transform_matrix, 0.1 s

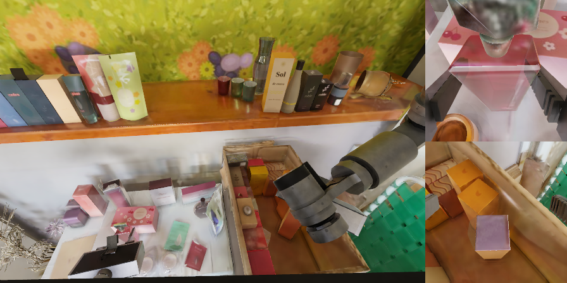R 441 -293 257, 61 -43 -66, -57 -82 1, 92. L 408 294 75, 82 16 -56, 19 -98 0, 47. Base. Head 0 41. Camera 143 -1 724, 75 -1 -67, -2 -100 0
right matrix: 0.551 -0.566 0.613 0.441 -0.371 -0.824 -0.427 -0.293 0.747 0.008 -0.664 0.257; gripper: 0.092
left matrix: 0.547 0.189 0.815 0.408 0.108 -0.982 0.155 0.294 0.830 0.003 -0.558 0.075; gripper: 0.047
base: 0.000 0.000 0.000
head: -0.001 0.719

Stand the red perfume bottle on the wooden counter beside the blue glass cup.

right matrix: 0.552 -0.566 0.613 0.441 -0.371 -0.825 -0.427 -0.293 0.747 0.009 -0.665 0.257
left matrix: 0.548 0.191 0.815 0.408 0.108 -0.982 0.157 0.294 0.830 0.002 -0.558 0.075; gripper: 0.004
base: 0.000 0.000 0.001
head: 0.000 0.717
